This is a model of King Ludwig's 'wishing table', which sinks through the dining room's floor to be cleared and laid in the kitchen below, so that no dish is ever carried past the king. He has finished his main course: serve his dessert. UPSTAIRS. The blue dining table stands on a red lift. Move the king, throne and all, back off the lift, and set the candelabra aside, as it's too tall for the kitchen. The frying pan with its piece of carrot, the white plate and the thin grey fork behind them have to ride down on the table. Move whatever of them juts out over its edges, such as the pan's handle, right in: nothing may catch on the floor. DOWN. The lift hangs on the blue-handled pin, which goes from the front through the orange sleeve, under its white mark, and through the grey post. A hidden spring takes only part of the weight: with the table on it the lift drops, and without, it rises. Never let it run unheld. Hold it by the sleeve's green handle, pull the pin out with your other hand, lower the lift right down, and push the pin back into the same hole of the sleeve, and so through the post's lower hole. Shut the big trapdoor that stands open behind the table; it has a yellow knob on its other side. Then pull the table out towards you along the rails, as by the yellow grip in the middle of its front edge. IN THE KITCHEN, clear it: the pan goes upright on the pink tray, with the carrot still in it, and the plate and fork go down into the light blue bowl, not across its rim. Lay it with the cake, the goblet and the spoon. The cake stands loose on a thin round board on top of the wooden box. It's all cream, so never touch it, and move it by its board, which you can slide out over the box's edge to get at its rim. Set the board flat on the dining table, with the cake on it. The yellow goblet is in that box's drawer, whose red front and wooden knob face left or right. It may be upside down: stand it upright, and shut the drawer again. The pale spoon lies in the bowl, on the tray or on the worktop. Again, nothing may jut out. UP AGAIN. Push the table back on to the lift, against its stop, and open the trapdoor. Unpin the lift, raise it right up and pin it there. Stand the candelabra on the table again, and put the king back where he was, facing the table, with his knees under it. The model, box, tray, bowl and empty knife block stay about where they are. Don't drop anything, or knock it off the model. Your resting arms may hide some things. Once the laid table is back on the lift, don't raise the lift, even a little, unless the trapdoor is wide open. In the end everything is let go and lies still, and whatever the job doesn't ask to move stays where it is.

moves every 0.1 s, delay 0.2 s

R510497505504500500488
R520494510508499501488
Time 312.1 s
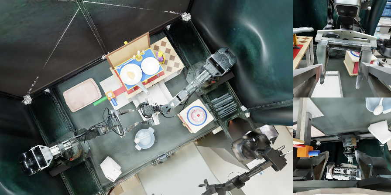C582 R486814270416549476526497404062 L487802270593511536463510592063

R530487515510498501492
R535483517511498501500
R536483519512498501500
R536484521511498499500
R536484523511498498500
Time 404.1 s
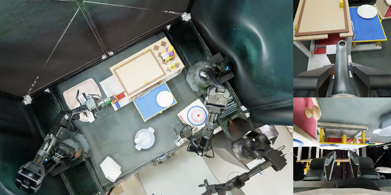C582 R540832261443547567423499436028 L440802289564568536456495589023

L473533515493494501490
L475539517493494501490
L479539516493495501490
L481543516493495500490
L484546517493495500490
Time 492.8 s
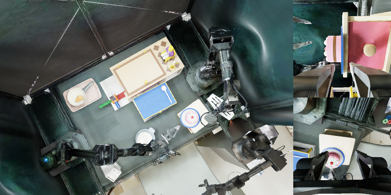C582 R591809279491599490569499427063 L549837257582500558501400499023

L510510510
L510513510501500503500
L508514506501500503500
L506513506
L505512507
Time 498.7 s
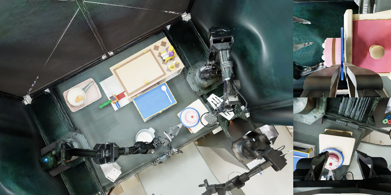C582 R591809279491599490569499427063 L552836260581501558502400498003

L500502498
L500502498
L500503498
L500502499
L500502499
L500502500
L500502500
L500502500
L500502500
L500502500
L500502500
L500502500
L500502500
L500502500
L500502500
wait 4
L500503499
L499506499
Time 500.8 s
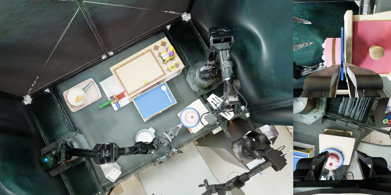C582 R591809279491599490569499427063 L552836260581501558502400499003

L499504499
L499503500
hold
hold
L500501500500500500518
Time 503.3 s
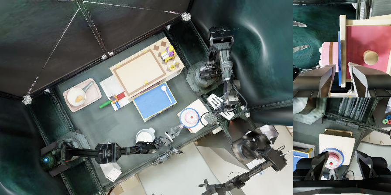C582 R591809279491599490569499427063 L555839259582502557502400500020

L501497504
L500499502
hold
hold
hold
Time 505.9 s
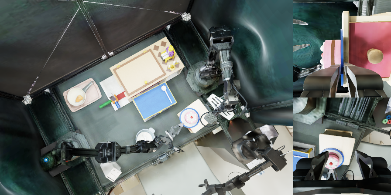C582 R591809279491599490569499427063 L555838261582501557502400500003

L501488499
L501490499
L501489499
L501489499
L501488499
L501492499
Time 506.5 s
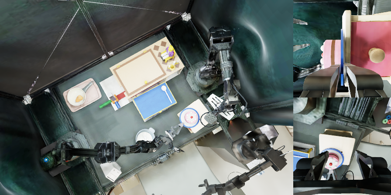C582 R591809279491599490569499427063 L555836261582502557503400500004

L501496499
L501498499
L501498499
L500498499
hold
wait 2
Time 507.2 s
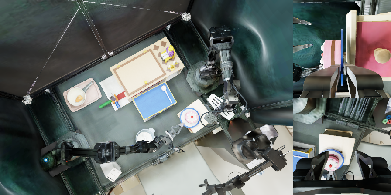C582 R591809279491599490569499427063 L555834261582501557502400499004

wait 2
L498493501
L495487501
L483485503
L473488505
L464492509
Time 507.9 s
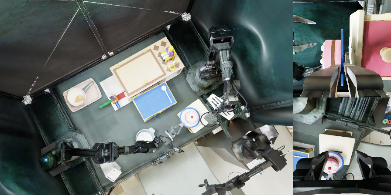C582 R591809279491599490569499427063 L554831261582500557501400499004

L459493513
L467497512
L467498512
L463500510
L468501509
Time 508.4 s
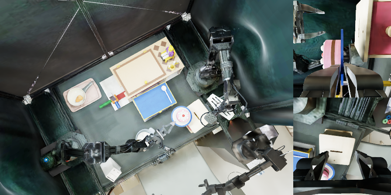C582 R591809279491599490569499427063 L540825263582500557501400499004

L467502512
L463502512500501501497
L468503511
L466504512500503501497
L463506512499506502497
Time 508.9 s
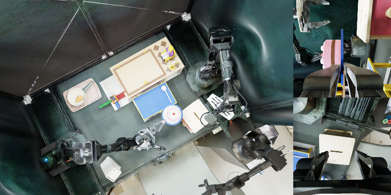C582 R591809279491599490569499427063 L526822266583499556500400499004

L468507511499505502497
L467511513499505502497
L464515512500506502497
L469516510500505502497
L468520512499502502497
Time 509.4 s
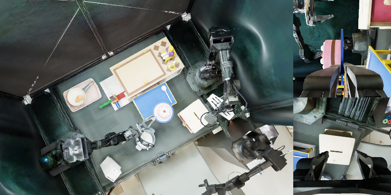C582 R591809279491599490569499427063 L514820270587498550499400499004

L466525512499501503497
L470524512499500503497
L469526515499499503497
L467529514498499503497
L472529512498499503497
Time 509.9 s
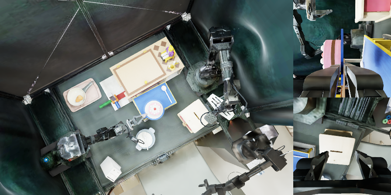C582 R591809279491599490569499427063 L500824274589497545498400497004

L474532511497499504497
L477532508497499504497
L479532508497499504497
L482531507497499504497
L485530506497499504497
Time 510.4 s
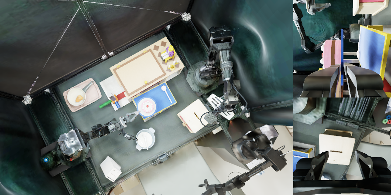C582 R591809279491599490569499427063 L490828279589496545497400496004

L487530504496499504497
L489528503496499504497
L491528502496499504497
L493528502497499505497
L493529502497499505497
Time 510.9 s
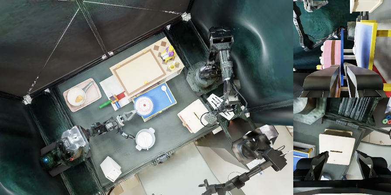C582 R591809279491599490569499427063 L487832280589495545497400496004

L494528501497499504497
L494527502497498504497
L495523502497498504497
L496520502497499504497
L496519501497499504497
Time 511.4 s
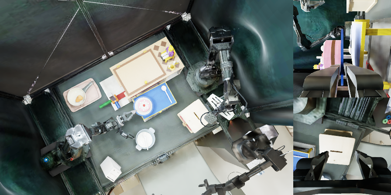C582 R591809279491599490569499427063 L486835281589496545497400497004

L496519501497499504497
L496518501497499504497
L496518501497499504497
L496514502498499503497
L497509501
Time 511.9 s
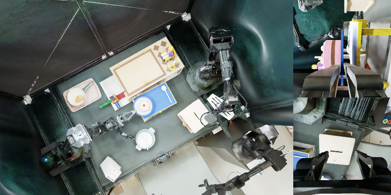C582 R591809279491599490569499427063 L486837280589498545499400498004

L498505501
L498502500
L499501500
hold
hold
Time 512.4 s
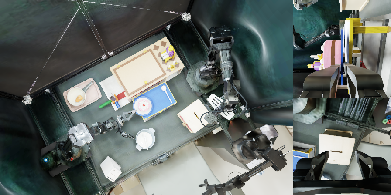C582 R591809279491599490569499427063 L485840281589500546501400499004

L499503500
L499505500
L499507500
L500507500
L500507500
L501507500
L500500500
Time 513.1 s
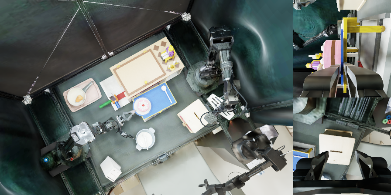C582 R591809279491599490569499427063 L484842281589500546501400499004

L500500500500500500497
hold
hold
L500501500500500500514
L500500500500500500513
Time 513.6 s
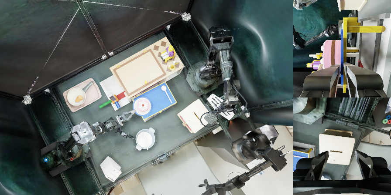C582 R591809279491599490569499427063 L484843281589499546499400499004

L500501500500500500510
hold
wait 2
L495500498
L490499495
L487500494
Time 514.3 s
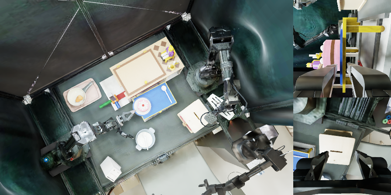C582 R591809279491599490569499427063 L484843281589499546499400499015

L488500494
L490500495
L493500497
L496500498
L498503499500500502500
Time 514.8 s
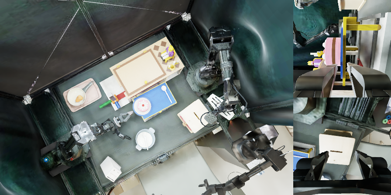C582 R591809279491599490569499427063 L480843279589499546499400499015

L499507499499500504500
L499506499499501504500
L500506499499501504500
L499506499499500505500
L499504499500500504500
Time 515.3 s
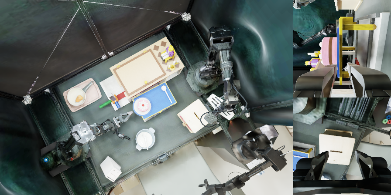C582 R591809279491599490569499427063 L480844279589502546501400501015

hold
L501497498
L500497498
L501496498
L500497499
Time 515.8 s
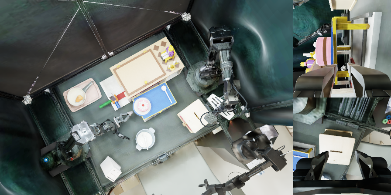C582 R591809279491599490569499427063 L479847279588506546506400502015

hold
hold
hold
L503500501
L506500501
L507498503
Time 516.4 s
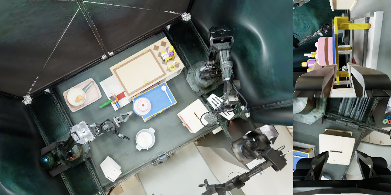C582 R591809279491599490569499427063 L479846279588506546506400501015

L509497504
L511496505
L511496505
L511497506
L512496506
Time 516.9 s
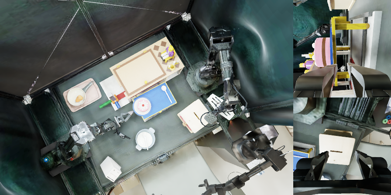C582 R591809279491599490569499427063 L481847280588508546508400502015

L512497505
L512497505
L512497505
L511497505
L511498505
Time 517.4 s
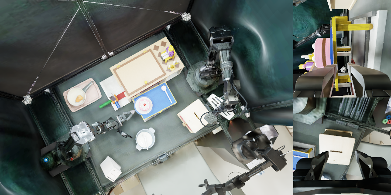C582 R591809279491599490569499427063 L484847281588507546507400502015

L511498506
L511498505
L511499506
L512499506
L511500505
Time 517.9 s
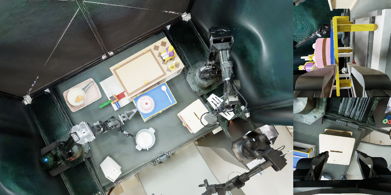C582 R591809279491599490569499427063 L487846283588507546507400501015

L500500500500500500500
L500500500
L500500500
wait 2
L498500499
L497500498
L498500498
hold
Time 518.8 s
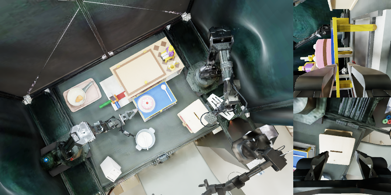C582 R591809279491599490569499427063 L487846283588507546508400501016

L500500499500500500509
L500500500500500500509
L500500500500500500506
hold
hold
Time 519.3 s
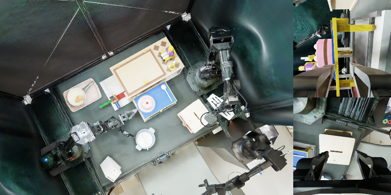C582 R591809279491599490569499427063 L487846282589507546508400501024

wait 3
L502500502
L505499503
L506500504
L508499505
L510498506
L510498506
L500500500500500500500
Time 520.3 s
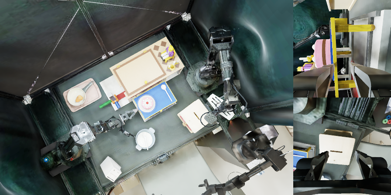C582 R591809279491599490569499427063 L487847283588508546509400501025

L500500500
L500499499
hold
L500499500500500500510
L500499500500500500510
L500499500500500500507
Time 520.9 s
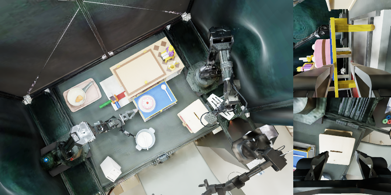C582 R591809279491599490569499427063 L487847283588509546509400502027

hold
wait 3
L502500501
L503500502
L504500503
L506500504
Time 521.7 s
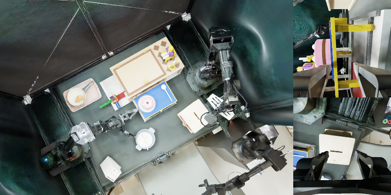C582 R591809279491599490569499427063 L487847283588509546509400502036

L507499505
L508499504
L507498503
L505499503
L504499502
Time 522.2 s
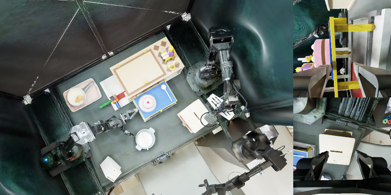C582 R591809279491599490569499427063 L488847284588510546510400502036

L504500502
L504499502
L504499501
L503500501
L502501500
L500502501
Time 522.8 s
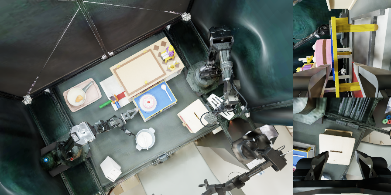C582 R591809279491599490569499427063 L489846284588509546509400501036

L500502500
hold
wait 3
L499501500500500500508
L500501499500500500508
L500501500500500500505
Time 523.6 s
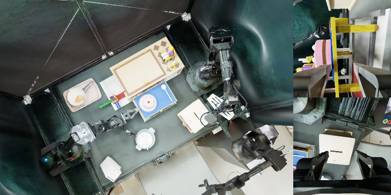C582 R591809279491599490569499427063 L490847284588509546509400501037

hold
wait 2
L490498495
L481497489
L474484485
L474469483
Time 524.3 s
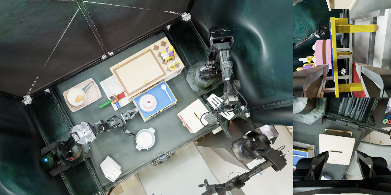C582 R591809279491599490569499427063 L489847283588508546509400501043

L486469480494502500500
L497479477488504501500
L508491473482506502500
L513498471479507502500
L518501470478506503500
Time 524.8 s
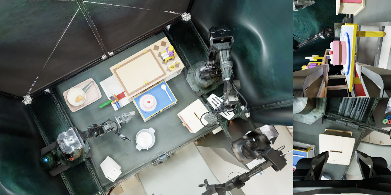C582 R591809279491599490569499427063 L484837276590512543508401510043

L521502472478505504500
L526499475478503503500
L529498479478502503500
L532498482478500504500
L534497485479499505500
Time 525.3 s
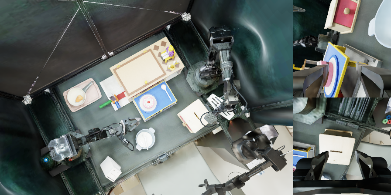C582 R591809279491599490569499427063 L492839264591529529514411544043

L536498487479497506500
L538497488480496506500
L538500490480494506500
L539501492480493507500
L540501493481492507500
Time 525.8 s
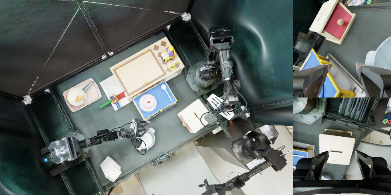C582 R591809279491599490569499427063 L506839258587545521518432572043

L540500493482491508500
L541500493482489507500
L540499493482488507500
L540500495483486507500
L539498496487486507500
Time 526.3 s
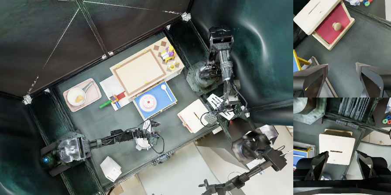C582 R591809279491599490569499427063 L523841255578560517511460591043

L539499498489486507500
L538498499488485506500
L536499503488484505500
L532498505490484503500
L523495504494489502500
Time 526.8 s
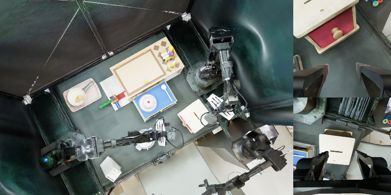C582 R591809279491599490569499427063 L539844254566573519490483598043

L519494504495491501500
L517494505496491500500
L516494505496492499500
L514493504497493499500
L511491503498495499500
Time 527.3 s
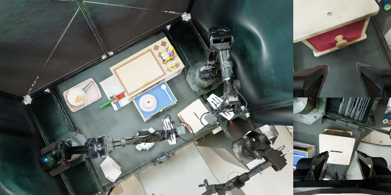C582 R591809279491599490569499427063 L547847256558578522472494596043

L510490503499496499500
L511489503499496499500
L511490503499496499500
L510490503499496498500
L507488502500498498500
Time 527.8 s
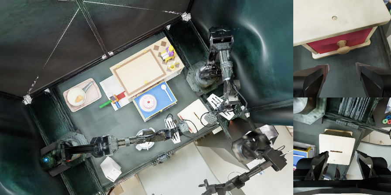C582 R591809279491599490569499427063 L551849257556580523464498593043

L505487501
L504487501
L504487501
L504486501
L504486501
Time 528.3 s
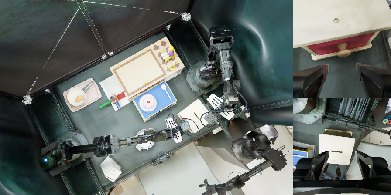C582 R591809279491599490569499427063 L552850258554580524460499592043

L502488500
L501490500
L501491500
L501491501
L501491500
L501492500
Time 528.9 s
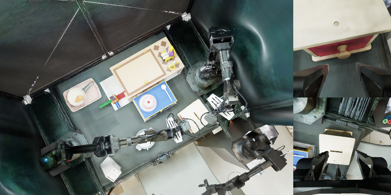C582 R591809279491599490569499427063 L553849258555580524460499592043

L501495500
hold
hold
hold
L504505501500500500492
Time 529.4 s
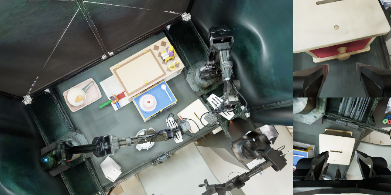C582 R591809279491599490569499427063 L553847258556579525461499592043

L507510503500499500492
L508516504500499500495
L503522503
L502523503
L503522503
L503523504
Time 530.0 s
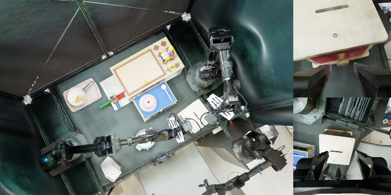C582 R591809279491599490569499427063 L556846259558578525461499592036

L502524503499500503500
L502523503499500503500
L501523503499499503500
L500520503
L499517503
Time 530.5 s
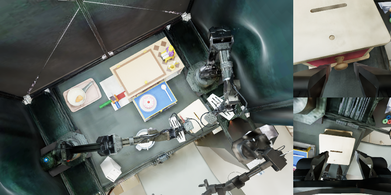C582 R591809279491599490569499427063 L558849259558578525461499592036

L497517502
L497517502
L497517502
L497517502
L497513502
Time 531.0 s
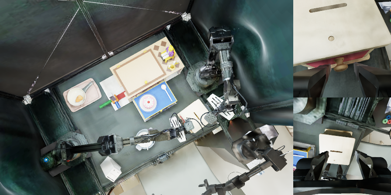C582 R591809279491599490569499427063 L559850259558578525461499592036

L498508502
L499505503
L498505502
L499502503
hold
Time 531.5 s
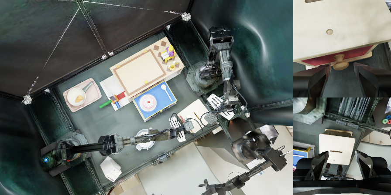C582 R591809279491599490569499427063 L558853259556579525461499592036

L499501502
hold
L500501501500500500492
L500501500500500500492
L500500500500500500495
